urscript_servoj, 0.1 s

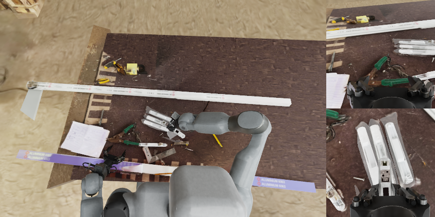R joints 43 67 -106 100 116 -27 13, 473 4 51, 20 28 -94, 82 -57 0, 31. L joints 116 -69 -71 -137 -23 34 32, 294 323 142, 77 -23 -59, -28 -96 1, 89. Camera 59 59 1277, 41 0 -91, 2 -100 1
servoj([0.7583, 1.1765, -1.8474, 1.7409, 2.0175, -0.4772, 0.2197]) # right
rq_move(167) # right
servoj([2.0320, -1.2075, -1.2470, -2.3829, -0.4073, 0.5954, 0.5584]) # left
rq_move(0) # left

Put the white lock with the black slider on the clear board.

servoj([0.7379, 1.0330, -1.8698, 1.5993, 2.0267, -0.5116, 0.1838]) # right
rq_move(255) # right
